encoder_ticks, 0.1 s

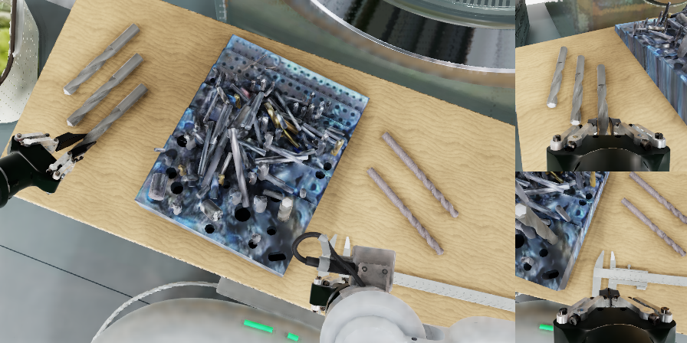R joints 17 53 -77 132 140 -2 79, 283 -55 321, 24 6 -97, 23 -97 0, 0. L joints 149 -8 -65 -112 -65 -4 -2, 355 360 265, 65 -29 -71, -40 -92 1, 16. Camera 202 34 1221, 20 7 -98, 34 -94 0
2239,2652,1177,3547,3641,2029,2947,0,3741,1958,1307,773,1309,2004,2020,16

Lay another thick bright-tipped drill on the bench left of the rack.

2252,2677,1160,3523,3675,2067,2939,0,3744,1963,1314,775,1312,1998,2010,31
